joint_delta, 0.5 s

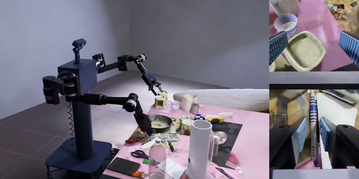R joints 2 63 -29 110 78 -56, 721 -344 26, 23 33 -91, 83 -56 0, 21. L joints -12 44 -90 100 -58 153, 685 189 132, 66 -27 -71, -38 -92 -1, 82. Torso joints 27. Base. Camera 1010 -1739 880, -25 90 -34, 96 27 0

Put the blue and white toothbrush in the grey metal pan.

R497500501501495499501 L500500500500500500502 B500500499
